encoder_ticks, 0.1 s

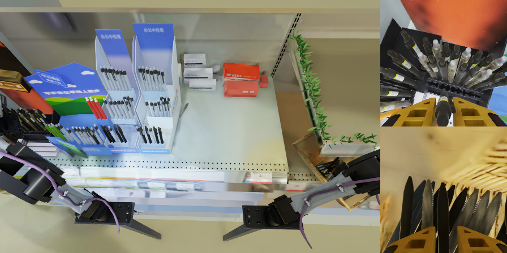R joints -68 124 48 18 -21 -12, 208 -666 38, 52 -33 -79, -71 -68 -18, 14. L joints 59 93 84 -48 24 37, 268 623 329, 61 21 -77, 27 -96 -5, 10. Camera -121 -28 1033, 48 3 -88, 3 -100 -2
1274,3460,2599,2254,1812,1909,14,2717,3107,3002,1501,2326,2470,10

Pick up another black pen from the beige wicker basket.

1273,3480,2599,2250,1810,1910,14,2709,3131,3035,1502,2323,2470,0
